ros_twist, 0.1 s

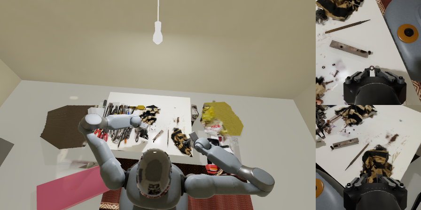R 377 -210 135, 40 30 -87, 59 -81 0, 24. L 408 106 50, -10 -31 -94, -95 31 0, 14. Camera -120 -14 1376, 56 3 -83, 8 -100 1

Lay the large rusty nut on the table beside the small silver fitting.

right_twist: {linear: {x: 0.000, y: 0.000, z: 0.000}, angular: {x: 0.00, y: 0.00, z: 0.00}}
right_gripper: {position: 0.024}
left_twist: {linear: {x: -0.111, y: 0.100, z: -0.001}, angular: {x: -0.01, y: -0.01, z: 0.21}}
left_gripper: {position: 0.000}
